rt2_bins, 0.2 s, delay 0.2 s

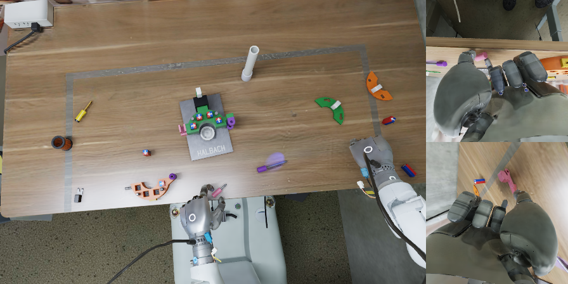R 387 -435 61, 2 -54 -84, -100 3 -5, 23, tips -53 -144 234, -52 -174 233, -27 -142 136, -6 -143 132, 16 -145 128. L 317 23 13, 32 -39 -86, 80 60 3, 28, tips -48 150 226, -47 186 227, -21 153 128, -1 156 123, 20 157 118. Camera 347 29 888, 16 -2 -99, -11 -99 0

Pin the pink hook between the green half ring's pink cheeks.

0 128 128 128 128 128 128 188 128 128 128 128 128 128 128 128 128 128 128 128 128 128 128 128 128 127 128 128 128 199 129 129 128 128 128 128 128 128 128 128 128 128 128 128 128
